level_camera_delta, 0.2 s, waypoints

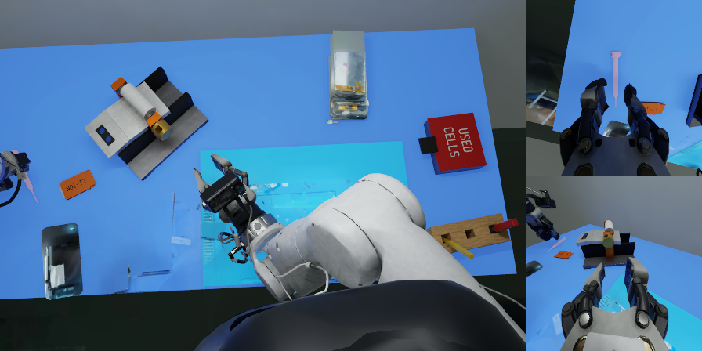R -109 897 252, -63 6 77, 78 0 63, 36. L -499 961 260, -14 96 23, 86 0 50, 29. Camera 1005, 0 97 25, 100 0 0

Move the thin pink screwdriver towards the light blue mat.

R500500500500500500499 L499514503500500500499
